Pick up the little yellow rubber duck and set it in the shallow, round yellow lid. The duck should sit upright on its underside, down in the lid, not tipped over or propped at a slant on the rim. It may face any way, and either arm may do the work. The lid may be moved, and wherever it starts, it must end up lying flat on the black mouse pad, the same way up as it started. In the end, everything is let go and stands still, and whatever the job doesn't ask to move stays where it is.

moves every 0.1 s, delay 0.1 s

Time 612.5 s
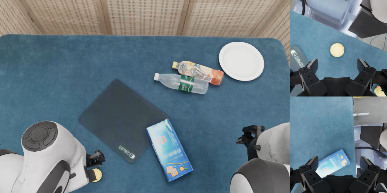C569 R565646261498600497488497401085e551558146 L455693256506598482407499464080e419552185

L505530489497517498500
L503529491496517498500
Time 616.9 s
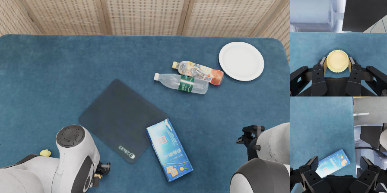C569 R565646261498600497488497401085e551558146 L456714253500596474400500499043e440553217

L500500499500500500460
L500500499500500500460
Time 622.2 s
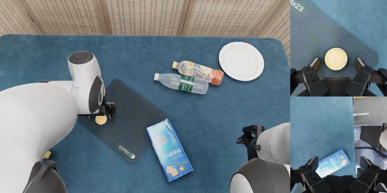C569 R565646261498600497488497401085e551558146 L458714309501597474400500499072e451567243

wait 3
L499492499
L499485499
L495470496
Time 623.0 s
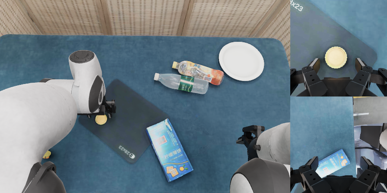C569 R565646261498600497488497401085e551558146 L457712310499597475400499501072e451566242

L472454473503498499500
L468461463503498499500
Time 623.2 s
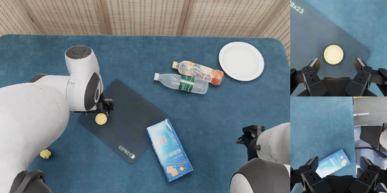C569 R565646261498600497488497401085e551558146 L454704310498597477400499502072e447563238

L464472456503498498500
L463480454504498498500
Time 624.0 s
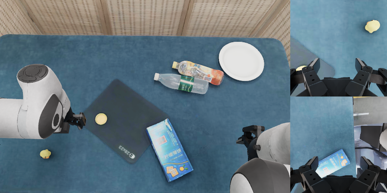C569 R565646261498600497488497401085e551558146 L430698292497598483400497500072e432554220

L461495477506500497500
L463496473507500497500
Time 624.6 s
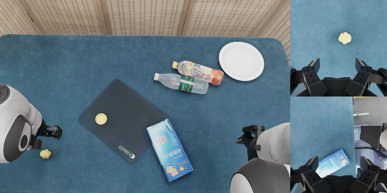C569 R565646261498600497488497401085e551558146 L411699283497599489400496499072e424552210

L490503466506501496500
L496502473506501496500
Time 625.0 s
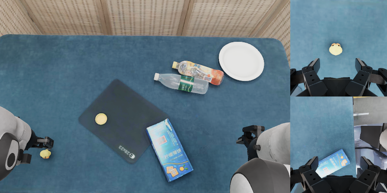C569 R565646261498600497488497401085e551558146 L406700276497600492400497499072e421551205

L502507485505501497500
L502507486504501497500
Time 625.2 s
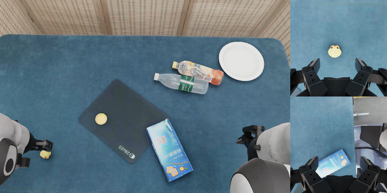C569 R565646261498600497488497401085e551558146 L406701274498600495400498499072e421551204

L502507487504501497500
L502508490504501498500
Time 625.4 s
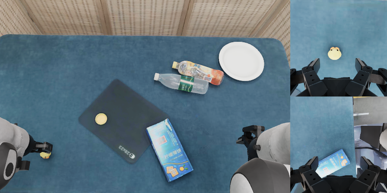C569 R565646261498600497488497401085e551558146 L406702274498600496400498499072e421551204

L502509491503501498500
L502511492503501499500
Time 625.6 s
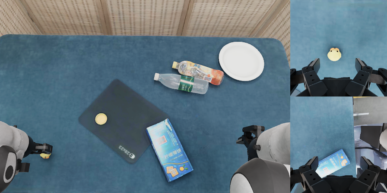C569 R565646261498600497488497401085e551558146 L406703273499600498400499499072e420551204

L502510493
L502508494
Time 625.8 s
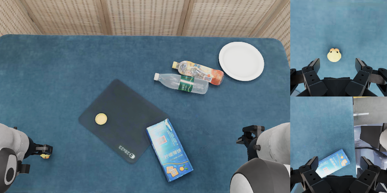C569 R565646261498600497488497401085e551558146 L405704273499600499400499499072e421552206

L503505494
L503503495
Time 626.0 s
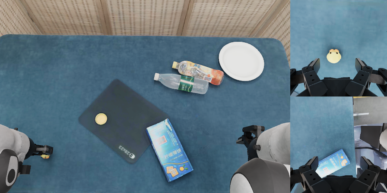C569 R565646261498600497488497401085e551558146 L405705272498600499400498500072e421552207

L504502495
L504502495
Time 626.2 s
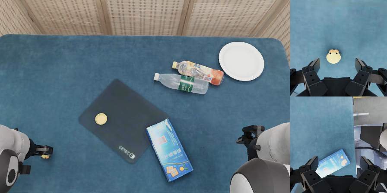C569 R565646261498600497488497401085e551558146 L405705272498600499400498500072e421552207

L504502495
L504502495
L504502495
L504502495
L504502495
L504501497
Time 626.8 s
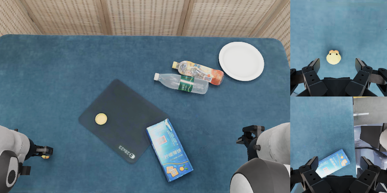C569 R565646261498600497488497401085e551558146 L405706271499600500400499500072e421552207

L503500499
L503499501
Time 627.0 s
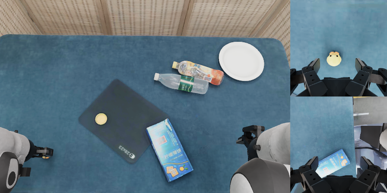C569 R565646261498600497488497401085e551558146 L405706271499600500400499500072e421552207

L502499501
L502499501
L502499501
L502499501
L503499501
L502499501
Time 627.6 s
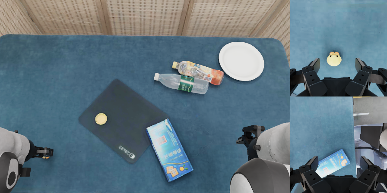C569 R565646261498600497488497401085e551558146 L406706271499600500400499500072e420552207

L502499501
hold
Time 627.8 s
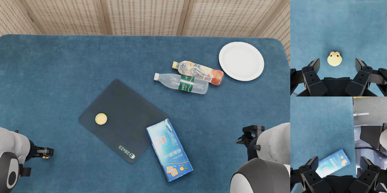C569 R565646261498600497488497401085e551558146 L406706271499600500400499500072e421552207

hold
hold
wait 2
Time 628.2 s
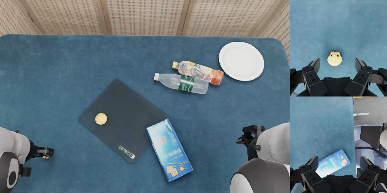C569 R565646261498600497488497401085e551558146 L406706271499600500400499500072e421552207

L503502502
L505506504
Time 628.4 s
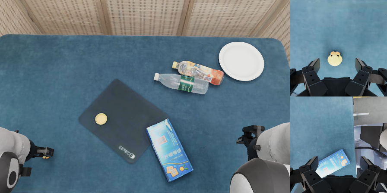C569 R565646261498600497488497401085e551558146 L406706271500600500400500500072e421552207

L505512504
L504518503
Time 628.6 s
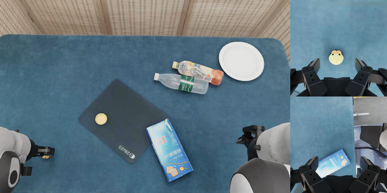C569 R565646261498600497488497401085e551558146 L407706272501600501400501500072e421552208

L500520500
L497520499
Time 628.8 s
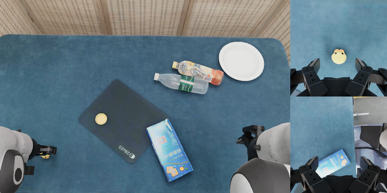C569 R565646261498600497488497401085e551558146 L409708273502600502400502499072e423552212

L495515499498501502500
L495510500498501502500
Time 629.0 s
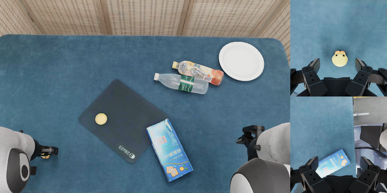C569 R565646261498600497488497401085e551558146 L408710272502600501400502499072e425553216

L497505502
L498503504
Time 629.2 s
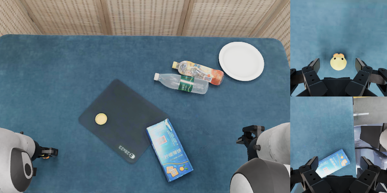C569 R565646261498600497488497401085e551558146 L408711271501600501400501499072e425553218

L499502505
L499502504
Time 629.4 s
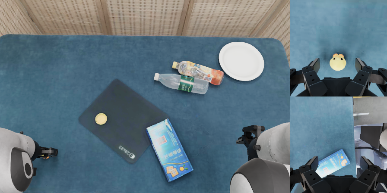C569 R565646261498600497488497401085e551558146 L408711272501600501400501499072e426553218

L499502504499501502460
L499502504499501502460
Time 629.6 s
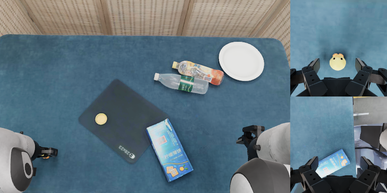C569 R565646261498600497488497401085e551558146 L408711272501600501400501499071e426553218

L499502504499501502460
L499502504499500501460
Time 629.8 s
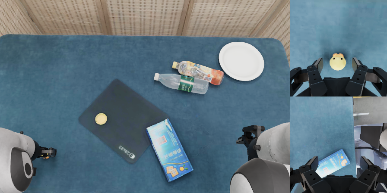C569 R565646261498600497488497401085e551558146 L408711272501600501400501499051e426553218

L499502504499500501460
L499502504499500501460
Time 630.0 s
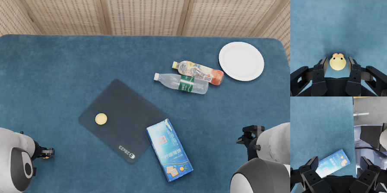C569 R565646261498600497488497401085e551558146 L408711272501600501400501499033e426553218

L500502504499501502467
L500502504499501502475
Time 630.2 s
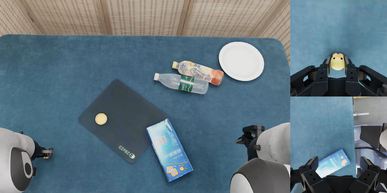C569 R565646261498600497488497401085e551558146 L408711272501600501400501499025e426553218

L500502504499501502475
L500502503499501502475
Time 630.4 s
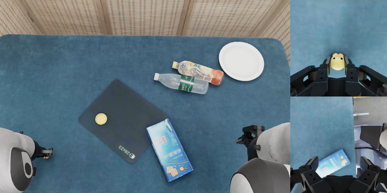C569 R565646261498600497488497401085e551558146 L408711272501600501400501499025e426553218

L500502503
L500502503
L500502503
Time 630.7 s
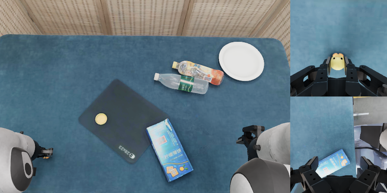C569 R565646261498600497488497401085e551558146 L408711272501600501400501500025e426553218

L499502503
L500494503
L500486503
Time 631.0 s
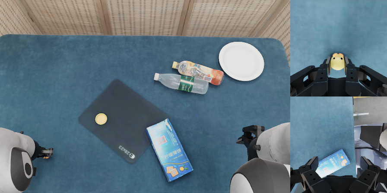C569 R565646261498600497488497401085e551558146 L408711272501600501400501500025e425553218

L505472511
L511459519500497499490
